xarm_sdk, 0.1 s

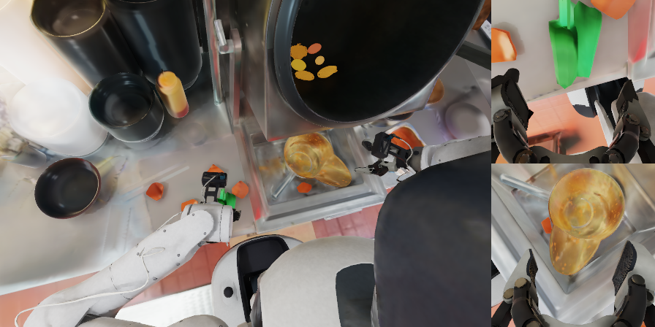R 328 -304 131, 40 59 -70, 83 -56 0, 91. L 252 172 94, 15 -11 -98, -26 -96 7, 100. Camera 180 163 870, 26 -12 -96, -22 -97 6
right.set_servo_cartesian([328.4, -303.5, 131.3, -179.9, -45.6, 55.6])
right.set_gripper_position(641)
left.set_servo_cartesian([252.1, 171.8, 93.5, 175.8, -10.1, -14.4])
left.set_gripper_position(708)

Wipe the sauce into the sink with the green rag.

right.set_servo_cartesian([328.1, -304.2, 131.2, -179.9, -45.5, 55.4])
right.set_gripper_position(646)
left.set_servo_cartesian([251.7, 171.6, 91.6, 175.9, -9.8, -14.4])
left.set_gripper_position(702)
